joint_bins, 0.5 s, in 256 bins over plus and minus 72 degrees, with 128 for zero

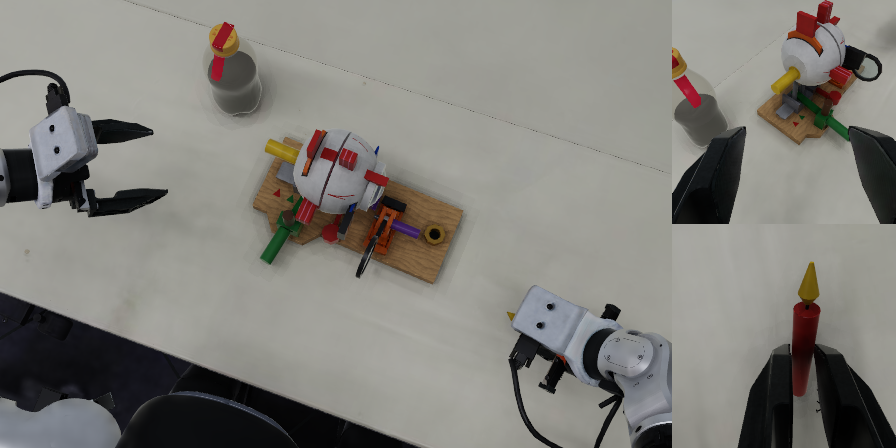R joints -88 -87 119 4 52 -8 43, 259 -220 57, 15 46 -87, 98 -20 6, 11. L joints -69 110 -85 -6 -82 -9 -50, 277 200 178, 50 -75 -43, -83 -56 2, 58. Camera 84 -55 941, 24 8 -97, 31 -95 0

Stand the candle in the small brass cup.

152 141 108 138 151 111 124 0 128 128 128 128 128 128 128 181
